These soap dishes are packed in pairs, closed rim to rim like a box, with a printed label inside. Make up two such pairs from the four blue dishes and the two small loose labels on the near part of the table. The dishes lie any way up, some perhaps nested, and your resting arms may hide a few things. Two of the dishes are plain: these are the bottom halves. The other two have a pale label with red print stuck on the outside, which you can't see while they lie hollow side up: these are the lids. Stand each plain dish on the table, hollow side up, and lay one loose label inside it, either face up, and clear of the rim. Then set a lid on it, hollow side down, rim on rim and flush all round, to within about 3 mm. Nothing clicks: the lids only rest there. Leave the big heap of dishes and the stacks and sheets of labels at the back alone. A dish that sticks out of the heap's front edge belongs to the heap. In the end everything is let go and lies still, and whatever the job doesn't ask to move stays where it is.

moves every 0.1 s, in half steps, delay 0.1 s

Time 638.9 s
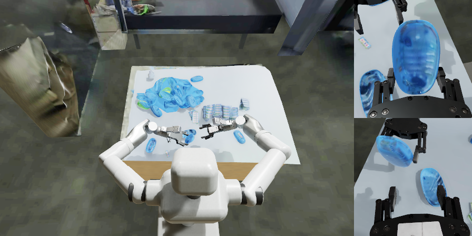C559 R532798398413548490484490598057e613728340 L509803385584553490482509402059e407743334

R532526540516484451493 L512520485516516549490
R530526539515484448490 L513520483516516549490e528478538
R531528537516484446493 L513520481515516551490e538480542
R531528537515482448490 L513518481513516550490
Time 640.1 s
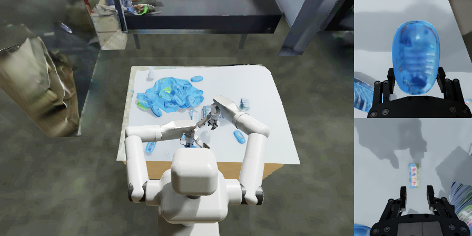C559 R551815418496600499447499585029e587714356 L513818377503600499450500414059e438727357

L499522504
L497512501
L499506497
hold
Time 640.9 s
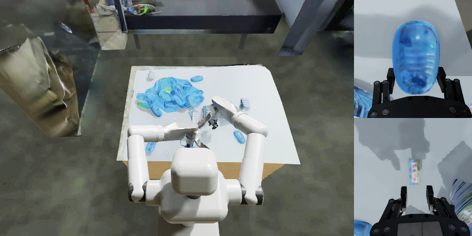C559 R552816419499600500446500584028e586714356 L512822377500600500449501414067e441726358

hold
hold
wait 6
R492522493500502500500 L492482499500504500500
R486546486500504500500 L484464498500508500500
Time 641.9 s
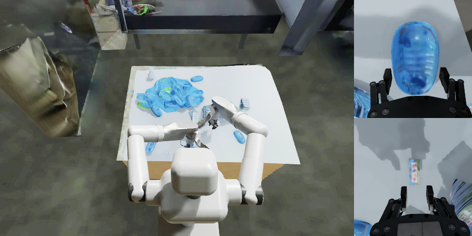C559 R552816419499600501447499585028e586714356 L512821377500600500449500414069e441726358

R489552483 L457470501500520500489
R495542490 L435486497500530500489
R499524497 L444498496499522502492e462462492
R500516496 L445498494499522502489e465460491
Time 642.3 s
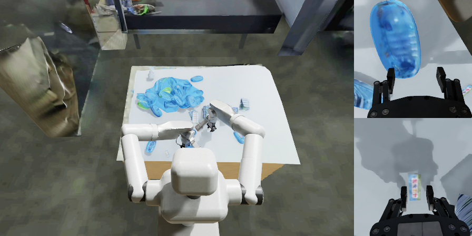C559 R550824418500600501448499585028e584718357 L503817375501600499435500424059e433719356

R501512496 L433494496502530501491
R501510498 L443496498501522503494
R499506497 L444496496499522502490
R499504497 L437496492500530500490
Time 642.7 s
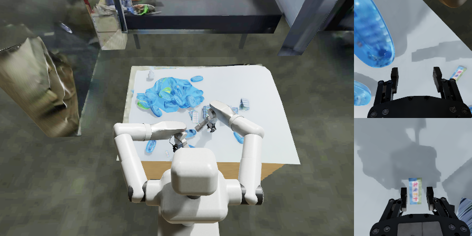C559 R550826418500600501448499585028e583719357 L494817375500600500423500436049e426714354

R500504496 L444498496500520500493
R500504496498502499495 L455498496500518500489
R500504496498502499495 L456498497500520500491e476472485
R499504497 L457498495499516502494e478472485
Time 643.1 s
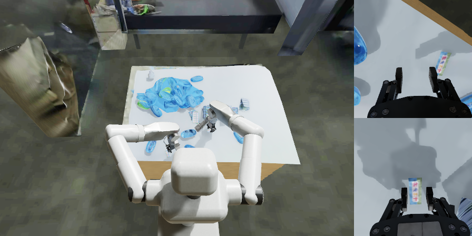C559 R550826418500600500448500585026e583719357 L484816373501600500413501450036e419711350

R499502497 L465496498499514502500
R500502496 L475498499500510500500
R501502496 L478498501500506500494
R499502497 L482498497500506500494
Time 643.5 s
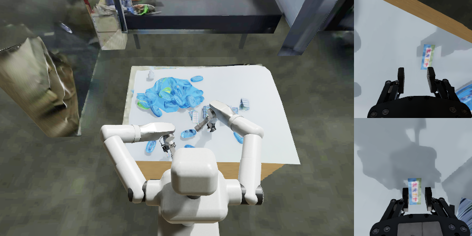C559 R550826418500600500448500586024e583720357 L477816373500600500409500459031e415707348

L484498498500508500500
L484498498500508500500
L483498500500506500500
L483500500500506500500
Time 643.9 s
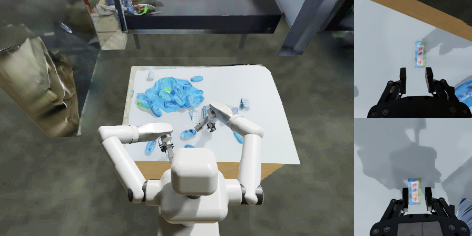C559 R550826418500600500449500586024e583720357 L475816372500600500407500463028e413707346

R501502498500500500493 L489500500
R501502498500500500493 L496500500
R501502498500500500491
R501502498500500500494
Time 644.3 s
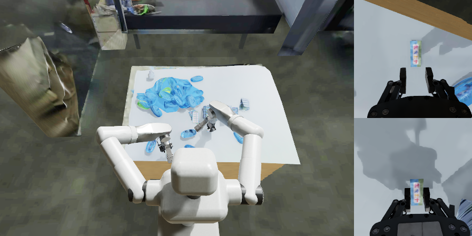C559 R550826418500600500448500586018e583720357 L473816372500600500406500465028e412706346

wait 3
R503502499500500500506
R498486499 L501522492
R493470497 L503544482
R465464496501508498500 L501546479
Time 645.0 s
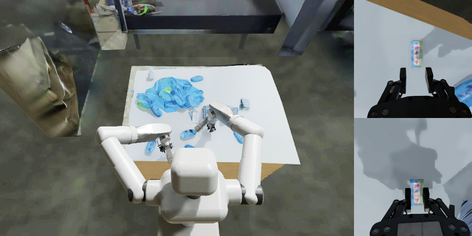C559 R549825415500600499448501586017e583719357 L473820371500600501406501465028e413708346

R443462498503514499500 L500534487
R432468494504512501500 L501524496e498530499
R433468492504512501500 L501518496e494528498
R430466493502514501500 L503512497
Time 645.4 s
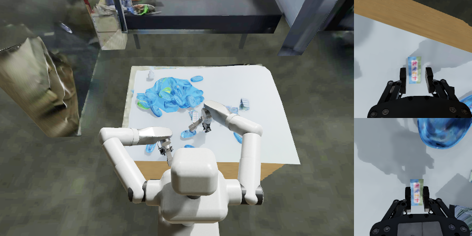C559 R539820413501600499458501591017e580716358 L473825370500600500406500466028e413712347

R426466494502514501500 L502508501
R453474500504508501500 L502504501
R458476499504506501500
R455476500504510501500
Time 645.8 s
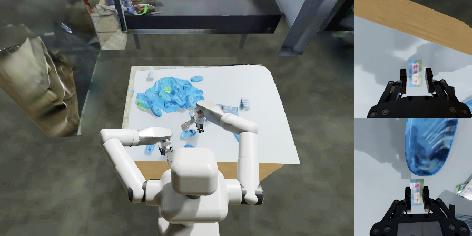C559 R529817411501600499464501593017e575715359 L474826370500600500406500465027e413714347

R448474498504510501500
R458478499502508501500
R467480503502506501500
R481484506
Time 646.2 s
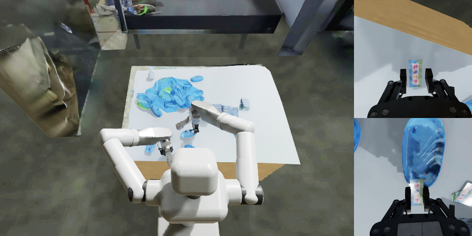C559 R520814408500600499470501596017e572714359 L474826370500600500406500465027e413714347

R485486507
R485486507504504501500 Le497512497
R483484506 Le495512496
R483484506502504501500 L501504498
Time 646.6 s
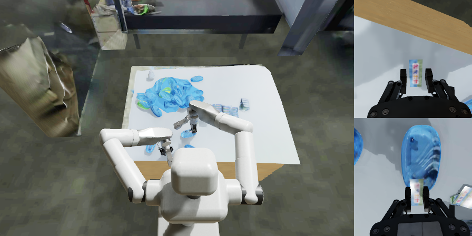C559 R517813408500600499473501596017e569714359 L474826370500600500406500465026e413714346

R483486506
R485486507504504500500
R489488507
R492490505 L499504497500500500494
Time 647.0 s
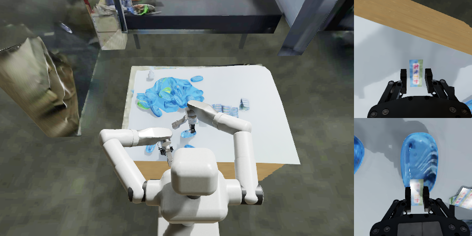C559 R515812407501600499475501597017e568714359 L474826370500600500406500465026e412715346

R497490509 L499504497500500500494
R498490510 L499504497500500500492
R498490510 L501504498500500500495
R498490510 L501502498500500500492
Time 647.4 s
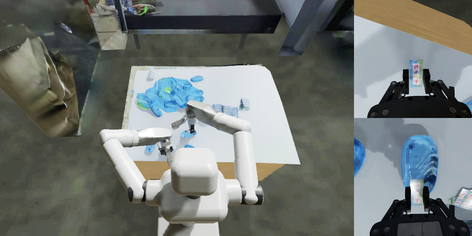C559 R514812407501600499475501597017e568714359 L474826370500600500406500465019e412715346

R499492508 L501502498500500500494
R500496504 L501502498500500500495
hold
hold
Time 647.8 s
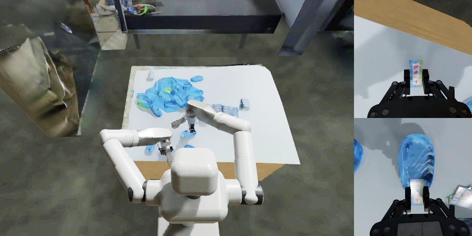C559 R514811408500600500475500597017e567714359 L474826370500600500406500465017e412715346

L501502498500500500506
R490520498
R480536497
R481536493
R491532495
R496532499
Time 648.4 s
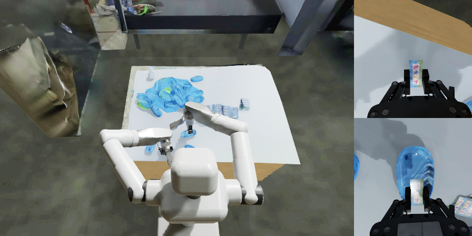C559 R511816408500600501475499597017e564717359 L474826370500600500406500465017e412715346

R498532495
R496526494
R499518497
R501516498e501522498
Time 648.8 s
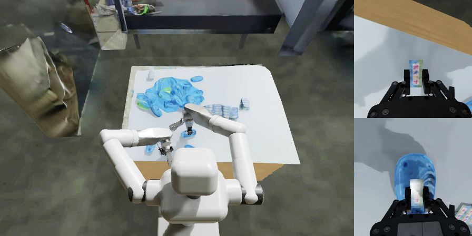C559 R510820408500600501475499597017e563720359 L474826370500600500406500465017e412715346

R501516498e503524499
R498518493
R501518496
R501518496
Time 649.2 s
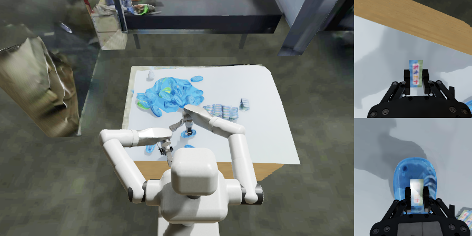C559 R510823408500600501475499597017e563723359 L474826370500600500406500465017e412715346

R501512498498498499514
R501506498498498499508
R501504498
R501504496
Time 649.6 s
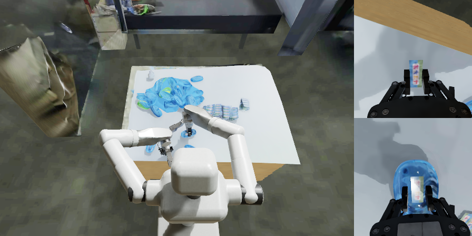C559 R510824408500600500475500597025e562724359 L474826370500600500406500465017e412715346

R501504496
R503504497
R501504496
hold
hold
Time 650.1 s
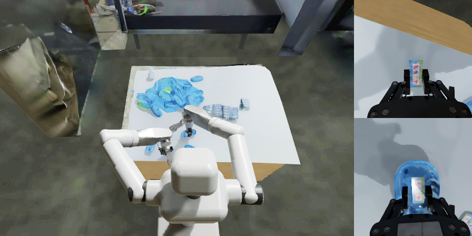C559 R510824408500600500475500597025e562724359 L474826370500600500406500465017e412715346

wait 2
R502478501 L504486500500498500500
R502458501 L509472499500496500500
R535454502502516501500 L552462511500476500500
R570464500501532503500 L591460519500458500500
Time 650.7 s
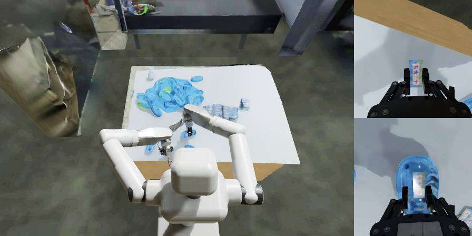C559 R512819407501600500478500598025e568721358 L476822370499600499410499456017e415715348

R609476500501546503510 L622460522503452499500
R625480497502554501510 L629460520503446499500
R632484494500556500514e621510468 L630460518501448498500
R631486493499556502509e613516459 L625462519501450498500
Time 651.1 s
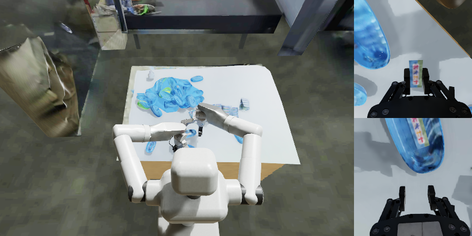C559 R537815406501600500515500599036e588719355 L500815374499600500433499425017e429717355

R629490492500556504512 L595470514501464498500e579498523
R633490492499556502508 L567478508499476497500e556490515
R633488492500558500512 L528488510502488501500
R633488492502558501508 L511494506
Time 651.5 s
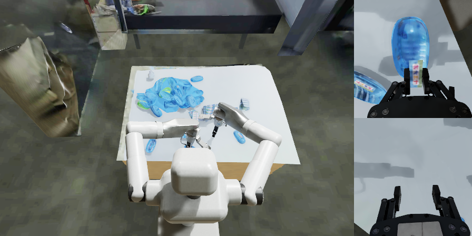C559 R560814405501600500548500588048e605721347 L513811376500600499449499414017e441718359

R631490491501556503512 L504496501
R637488493500556500508 L502496501
R635484499501556498511 L502496501e504482501
R632484500501552496508 L502496501e506480502
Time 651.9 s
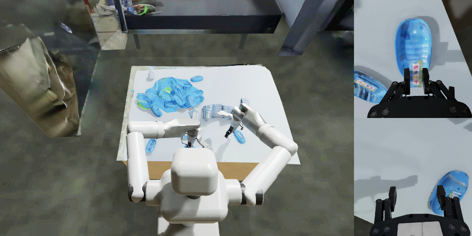C559 R585812402499600499579502561061e617718338 L514811376500600500450500413017e442717359

R598488500501538496507
R566490501503526499500
R529492502502512501500
R514496503
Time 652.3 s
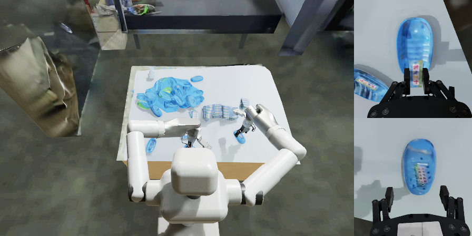C559 R603811401500600499592500540069e622714333 L514811376500600500450500414017e443716359

R500496504
R500496504
R500496504
R500496504
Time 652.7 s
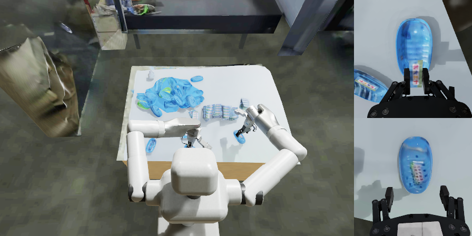C559 R603811402500600500592500540069e622714332 L514811376500600500450500414017e443715359

hold
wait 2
R501524498 L505518498
R501544496 L510532495
R502550490 L509534493
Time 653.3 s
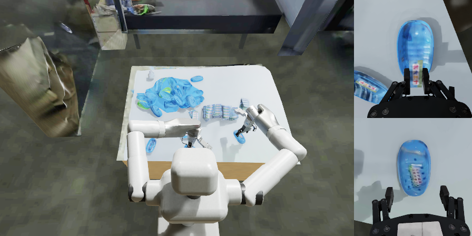C559 R603813402500600501592500540069e622715333 L515812376500600500449500414017e444716359

R501540492 L506532496
R500532494e489492513 L503530497
R500528494e488486515 L501530496
R507518498 L501524498
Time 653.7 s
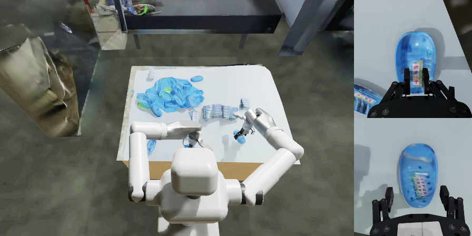C559 R603820401499600500592501540069e621717334 L516818375500600500449500414017e446720359

R504510500 L500514500
R502504501 L500512500
R501504498e493486508 L500514500
R501504498e492482510 L498518499
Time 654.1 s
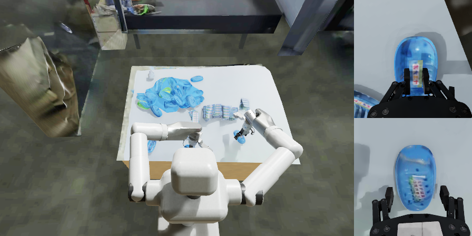C559 R603822401499600500592501539069e619715336 L516822375500600500449500414017e447722359

R504500500 L499516502
L499514502
L500508500500500500514
L498504499500500500507
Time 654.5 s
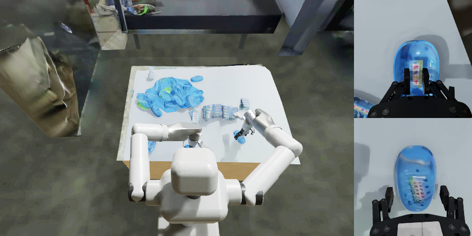C559 R603822401500600500592500540069e619714336 L516824375500600500449500414019e447724359

hold
hold
hold
hold
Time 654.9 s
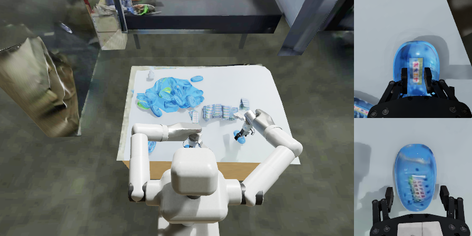C559 R604822401500600500592500540069e618714337 L516824375500600500449500414024e447724359

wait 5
R500514500 L500480500
R500528500 L500458500
R501524496 L476454506501512498504
R502512494 L451464512501524498500
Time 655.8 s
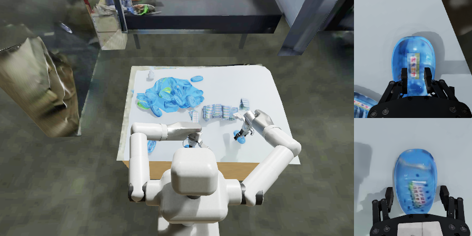C559 R603825401500600500592500540069e618715337 L515819374501600500446500416025e444720359

R501502498500500500481 L429478514502530501508
R501502498500500500481 L425484513502534501506
R501502498500500500487 L450490507499520502500
R501502498500500500492 L450490509499520502506
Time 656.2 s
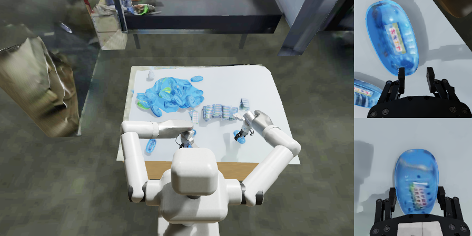C559 R603825401500600500592500540059e618715337 L502816377500600500430500428032e434713357

R501502498500500500492 L440490507500530500506
R501502498500500500492 L448492508502518501500
L450492507502520501506
L440490507500532500505e465468480
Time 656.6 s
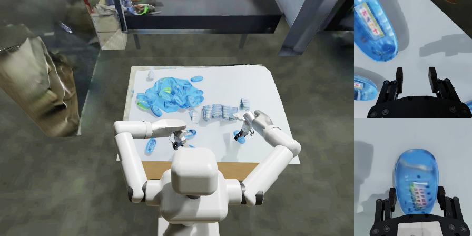C559 R603825401500600500592500540059e618715337 L493814377501600500418501443039e427709354

L450492509499518502500e475472486
L449490511501518503506
L441488510502530501506
L452492510502520501500
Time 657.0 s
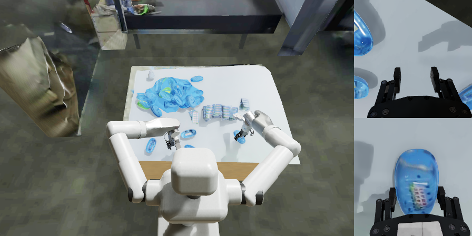C559 R603825401500600500592500540059e618715337 L481813379500600500408500460046e421705351

L452492508500520500506
L440490507500530500505
L450492509500518500500
L452490508500518500506
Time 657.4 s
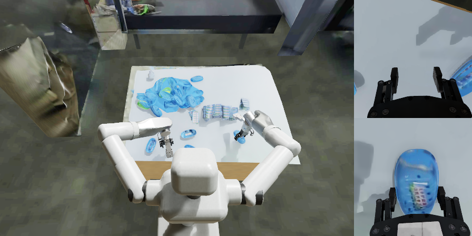C559 R603825401500600500592500540059e618715337 L473812380500600500404500474051e415703346

L441488510502530501506e455508466
L452492510502520501500e459514472
L457494507499518497506
L448490508501526498505
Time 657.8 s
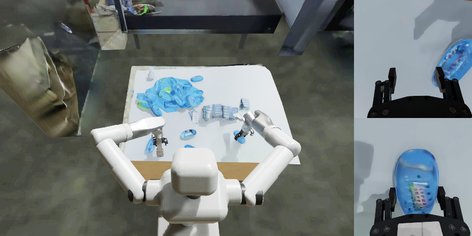C559 R603825401500600500592500540059e618715337 L463810381500600500400500491058e408703341

Re496494505 L452490510502518501500
Re496494505 L461492507500516500506
L463494508500518500506e474514478
L460494509502514501500e475518476
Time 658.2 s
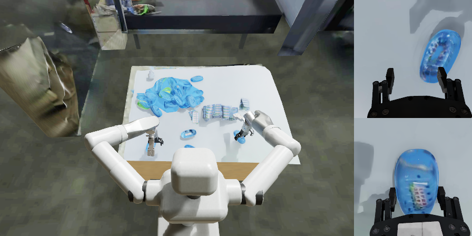C559 R603825401499600501592500540059e617714338 L454809382500600500400500507064e403703337

L474494507501510498500
L481494506501508498500
L485496507500506500500
L485496505500506500500
